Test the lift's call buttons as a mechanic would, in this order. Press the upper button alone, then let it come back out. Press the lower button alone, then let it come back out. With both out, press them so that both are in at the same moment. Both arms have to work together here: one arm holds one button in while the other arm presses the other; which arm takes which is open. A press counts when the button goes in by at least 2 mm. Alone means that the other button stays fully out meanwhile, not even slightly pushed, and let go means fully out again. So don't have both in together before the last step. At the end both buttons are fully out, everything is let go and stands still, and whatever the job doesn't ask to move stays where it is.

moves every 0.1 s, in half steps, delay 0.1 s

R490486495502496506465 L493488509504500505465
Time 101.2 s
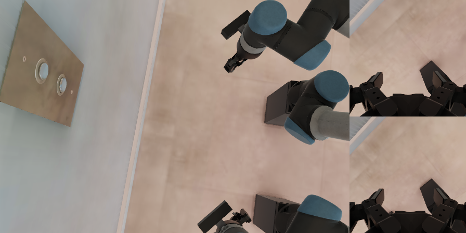C581 R554732328501600500578499563085 L535732202501600500577499563085

R481470488502492512465 L485476516510500509465
R464444477506486521468 L471456532519498517468
R455428470505484526483 L465444538523498522483
R442410464508480533500 L456428548529498526500
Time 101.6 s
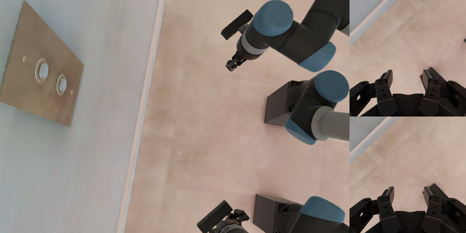C581 R549726326492600502574504567051 L532726206494600507577500564052

R437404461507478536500 L451420552530498530500
R434398458510474539500 L448416555532498531500
R433398456509474537500 L450416554532498531500
R435398456510474539500 L450416554534498528500
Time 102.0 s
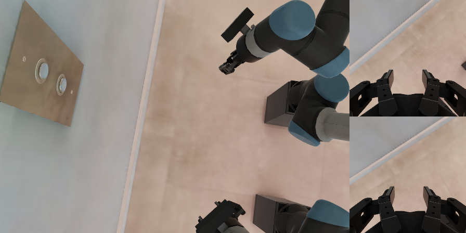C581 R538708319470595505561516577050 L522712216476594526576502565050

R435398456507476538500 L450416554532498529500
R436398457508476540500 L450418554532498529500
R436396457507476538500 L450418554532498531500
R436398457509476537500 L448418555534498530500
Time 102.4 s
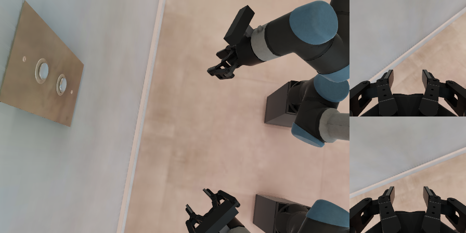C581 R526689312447584503544524587050 L513696226459580544575503566050

R433400456509476537500 L448420555532496529500
R433400456509474537500 L448422555532496529500
R433400456507474538500 L450422556532498529500
R435398456507474538500 L448420555532498529500
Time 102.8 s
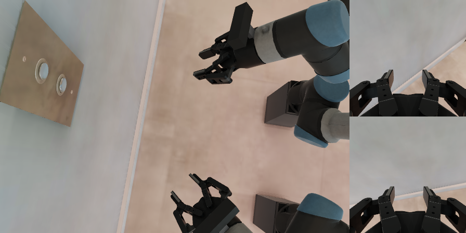C581 R513671304428569498523527593050 L504681236444559558573503568050

R435400456507476538500 L450422556531498527500
R436400457509476537500 L448420557532498529500
R436400457509476537500 L450420556532498529500
R435400456509476537500 L448420555532498529500
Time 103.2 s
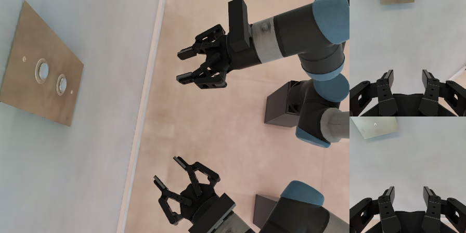C581 R502652297414550489502525597050 L494665246434535567572503569050

R435400456509476537500 L450420554532498529500
R435400456509476537500 L448420557532498529500
R435400456509474537500 L448420557530498530500
R435400456509474537500 L448420557532498529500
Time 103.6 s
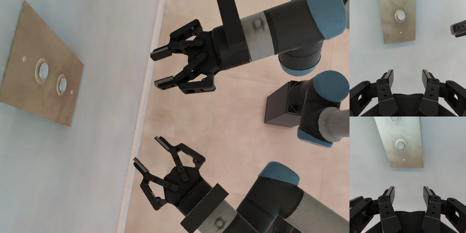C581 R490633289407529478482518597050 L485650256429507570570502571050

R435400456509474537500 L450420554532498531500
R441410460508478533500 L455426551529498528500
R447420464507480531500 L457434545526498525500
R460440472504484524500 L469452537519500517500
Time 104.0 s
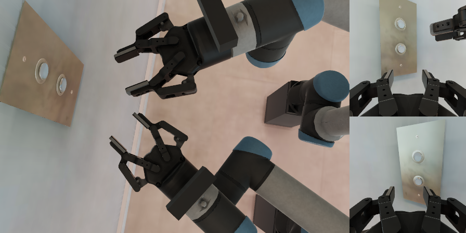C581 R479614281407509465465506594050 L476635265429480568569501572050

R468452477504488518500 L475464530516500514500
R483478487501494508500 L487484517506500506500
R492492495 L493496509
R497504499 L499506503
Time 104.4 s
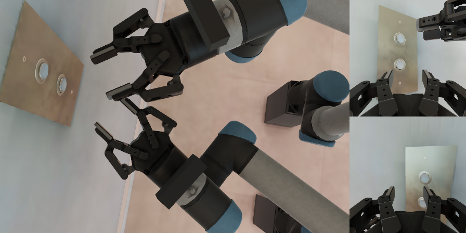C581 R474606278409500459459500591050 L472628269431469566569500572050

R497506499 L499504503
R497506499 L499504503
R497506499
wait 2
R487500492 L496498508
R474498486 L493494515
R456494480 L488488526
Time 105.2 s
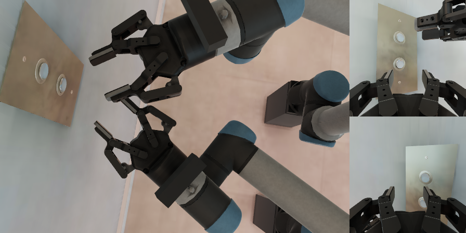C581 R472606277409500459459500591050 L472628270431469566569500572050

R446494479 L486484533
R444494482 L484482538
R451494488 L484482538
R466496495 L483484534
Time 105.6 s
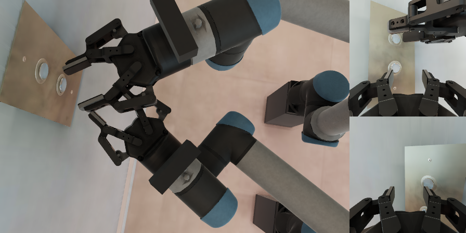C581 R463606274409500459459500591050 L470626276431469566569500572050

R474496499 L481484530
R485498501 L482488526
R487496500 L484490521
R492498501 L486492516
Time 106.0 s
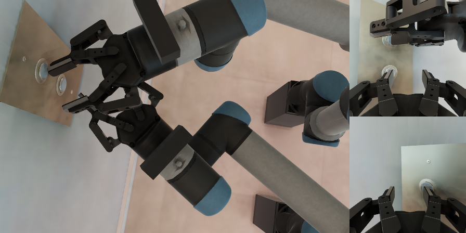C581 R459606273409500459459500591050 L466623281431469566569500572050

R492498501 L487492511
R494498500 L488496509
R494498500 L491498505
R494498500 L492498503
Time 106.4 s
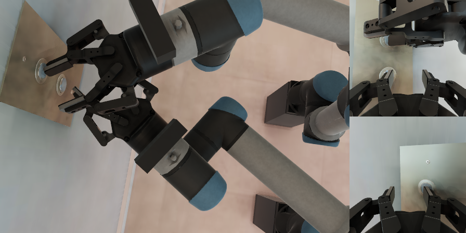C581 R457606273409500459459500591050 L464622283431469566569500572050

R494498502 L494498500
R494498502 L495498498
R494498502 L497500497
R496498501 L499498496
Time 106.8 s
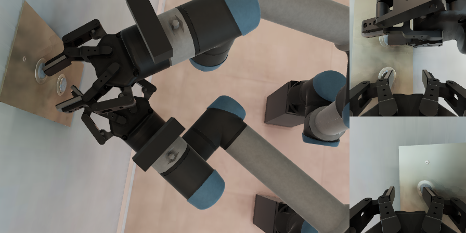C581 R457605273409500459459500591050 L464622284431470566569500572050

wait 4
R506500500
R514500497
R522500496 L496500501
R524498496 L492500501
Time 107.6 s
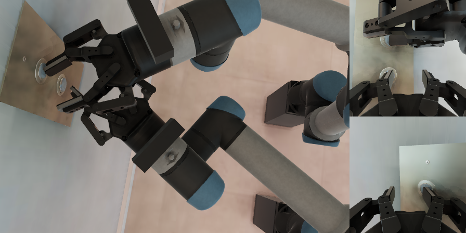C581 R457605273409500459459500591050 L463622284431469566569500572050

R520498497 L488500502
R516498498 L486500503
R510498498 L488500502
R508498499 L490502502
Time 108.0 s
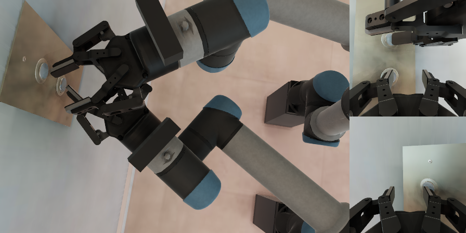C581 R460606273409500459459501591050 L462622284431469566569500572050

R506498500 L492502501
R506498500 L492502503
R506496500 L492502503
R504496501 L492502503
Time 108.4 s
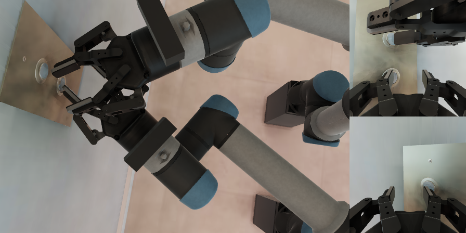C581 R460606273409500459459501591050 L460622284431469566569500572050

R504498499 L492502503
L492502503
L494504502
L496504501
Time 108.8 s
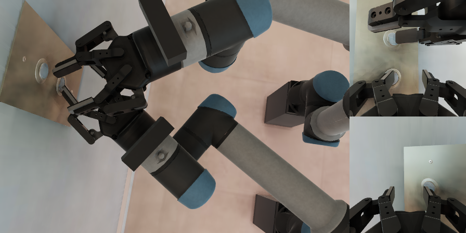C581 R461605273409500459459500591050 L459622284431469566569500572050

L498504501
L498504501
L498504501
L498504501
L498504501
L498504501
L506504500
L515502499
R496500501 L523500498
R492500501 L526496497
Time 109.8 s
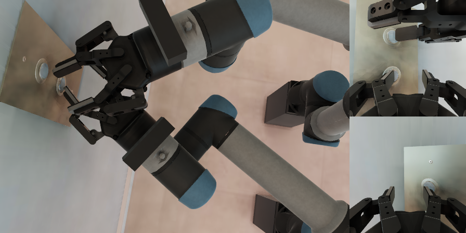C581 R461605273409500459459500591050 L460623284431470566569500573050

R488500502 L524494496
R484500504 L520492497
R484502504 L514490497
R486502503 L512488498
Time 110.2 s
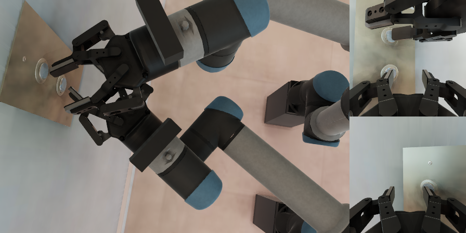C581 R460605273409500459459500591050 L462624284431470566569500573050

R488504502 L506488500
R488502502 L502488499
R488504502 L498488501
R488502502 L494490500
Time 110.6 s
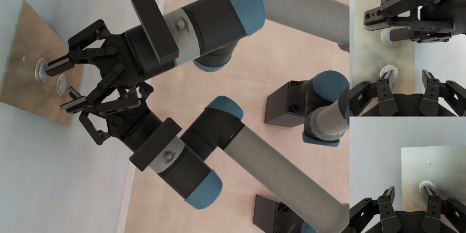C581 R458605273409500459459500591050 L462623284431470566569500573050

R488504502 L494492500
R488502502 L494492500
R491504503 L496492501
R492504503 L496494501
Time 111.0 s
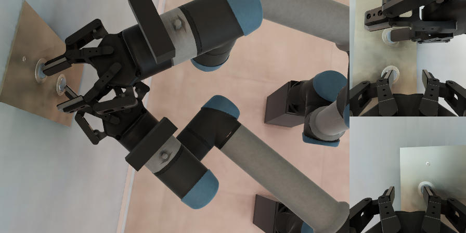C581 R457605273409500459459500591050 L461623284431470566569500572050

R494504502 L497494499
R494504502 L497494499
R494504502 L496494499
R494504502 L496494501
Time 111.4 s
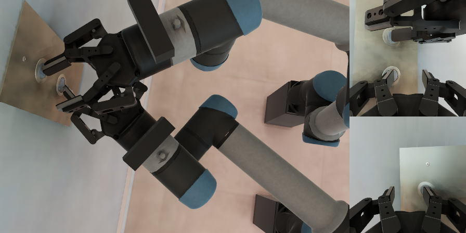C581 R457605273409500459459500591050 L460623284431470566569500572050

R496504501 L498496501
L500496500
L502496499
L502496499
L502496499
L502496499
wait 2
R508502499 L511498496
R519502499 L521498494
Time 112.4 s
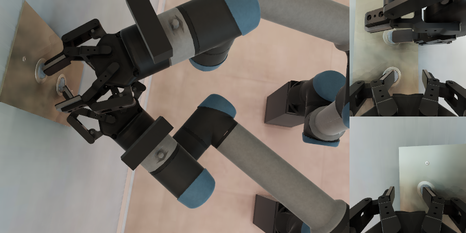C581 R457605273409500459459500591050 L459622284431470566569500572050

R543500501 L541502485
R561496503 L556504478
R579494512501500502535 L568510465500500500535
R585492516501500502535 L572512459501500502535
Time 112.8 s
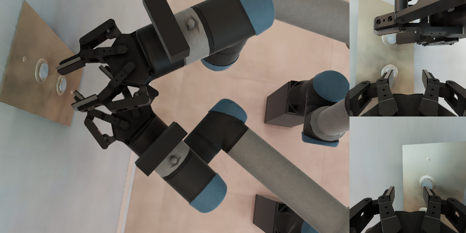C581 R463606274409501459459501591051 L466624281431470566569500573052

R584492521501500502532 L566514455501500502533
R578490521501498502520 L561514457501500502521
R561492516501498502508 L545512465500500500509
R547492513 L537510474
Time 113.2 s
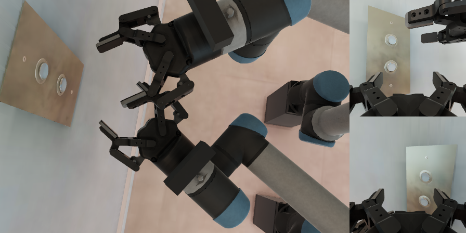C581 R476606278409501459459501591085 L477627274431469565569500573085

R532492505 L524504483
R525492504 L517502489
R515492499 L509498495
R510494498 L508498497
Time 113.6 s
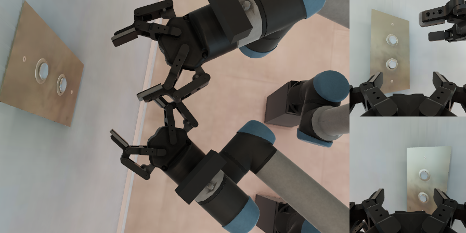C581 R481606280409501459459501591085 L480628271431470565568500573085

R508494497 L506496498
R508494497 L506496498
R509492495 L506496498
R509492495 L506496498
R507494495
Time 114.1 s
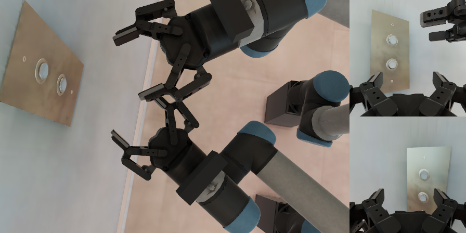C581 R482606280409500458459501591085 L481628270431469565569500573085

R504496499
hold
hold
hold
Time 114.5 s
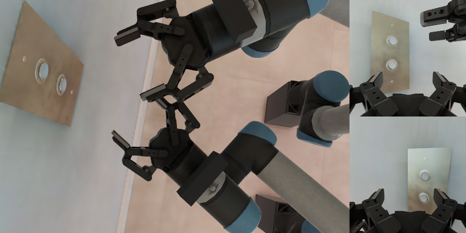C581 R482605280409500458458500591085 L481628270431469565569500573085

hold
hold
hold
hold
